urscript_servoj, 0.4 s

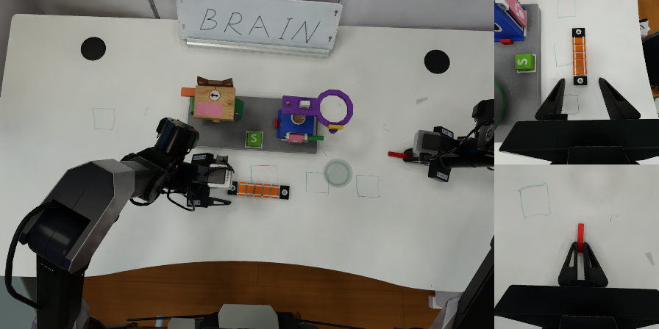R joints -15 136 -82 34 37 -98, 386 -338 16, 9 57 -82, 99 -15 0, 15. L joints -26 127 -57 -5 -38 61, 303 61 41, -5 -70 -71, -100 6 1, 65. Camera 195 14 951, 17 1 -99, 3 -100 0
servoj([-0.2694, 2.3818, -1.4352, 0.5922, 0.6518, -1.7091]) # right
rq_move(216) # right
servoj([-0.4539, 2.2209, -0.9997, -0.0945, -0.6608, 1.0597]) # left
rq_move(86) # left

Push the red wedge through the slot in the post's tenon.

servoj([-0.2730, 2.3212, -1.4644, 0.6803, 0.6511, -1.7135]) # right
rq_move(255) # right
rq_move(85) # left
